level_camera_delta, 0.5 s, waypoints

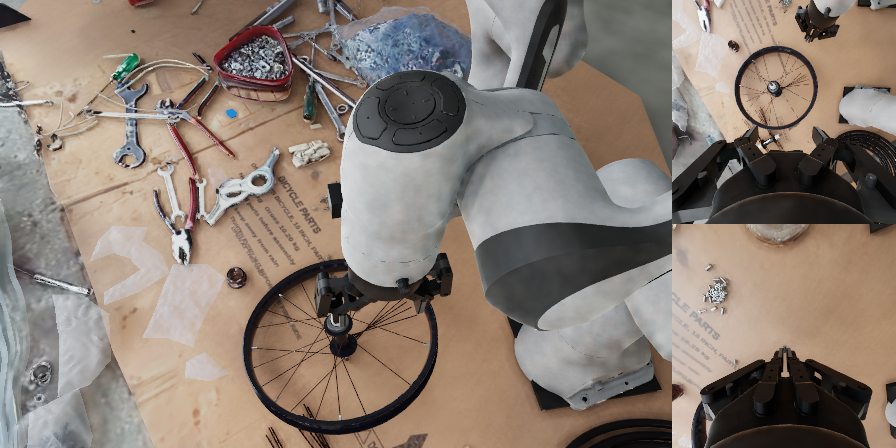R 98 807 506, -2 100 -1, 98 1 -17, 5. L 53 563 249, 2 100 2, 99 -2 17, 85. Camera 861, 0 84 55, 100 0 0

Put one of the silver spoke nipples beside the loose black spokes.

R529512458501536498495
